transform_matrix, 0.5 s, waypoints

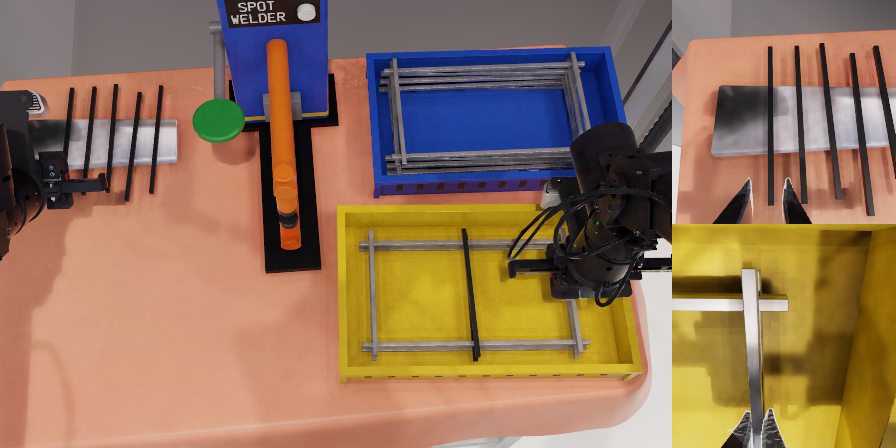R 278 -290 30, -2 0 -100, -6 -100 0, 5. L 451 279 80, 70 -4 -71, -4 -100 1, 16. Camera 1 -3 868, 41 -4 -91, -8 -100 1
right matrix: 0.998 -0.063 -0.022 0.278 -0.063 -0.998 0.001 -0.290 -0.022 0.001 -1.000 0.030; gripper: 0.005
left matrix: 0.710 -0.045 0.703 0.451 -0.023 -0.999 -0.040 0.279 0.704 0.012 -0.710 0.080; gripper: 0.016

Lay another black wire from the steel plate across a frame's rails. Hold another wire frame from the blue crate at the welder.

right matrix: 0.997 -0.070 -0.014 0.277 -0.070 -0.998 0.003 -0.290 -0.015 -0.002 -1.000 0.027; gripper: 0.022
left matrix: 0.710 -0.045 0.703 0.451 -0.023 -0.999 -0.041 0.279 0.704 0.012 -0.710 0.080; gripper: 0.015
